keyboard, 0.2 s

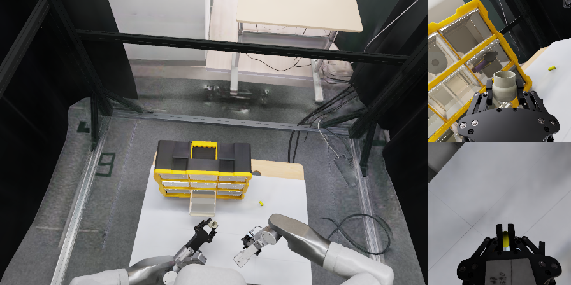R 167 1263 186, -29 95 -10, -67 -13 74, 8. L 17 1193 270, 67 -19 72, 68 55 -49, 33. Camera 1346, 2 87 49, 100 -2 0

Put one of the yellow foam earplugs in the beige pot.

R> a18 r16 w4 k2 j7 L> a4 r2 s1 e3 l1 x33
